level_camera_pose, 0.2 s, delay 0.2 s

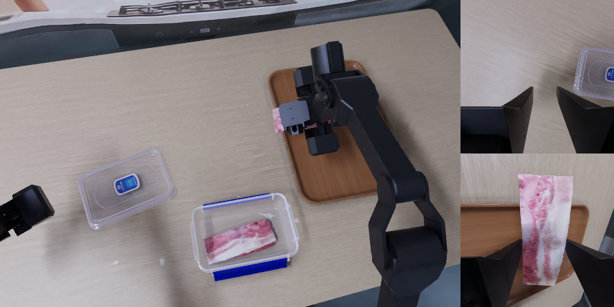R 182 689 429, -6 91 41, -20 -41 89, 54. L -399 638 153, -16 95 26, 83 -1 56, 30. Camera 779, 0 90 43, 100 -1 0
R545672357494591541480459589054 L400659288484595526583499556030

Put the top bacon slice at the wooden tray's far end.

R557678377491584553483446582049
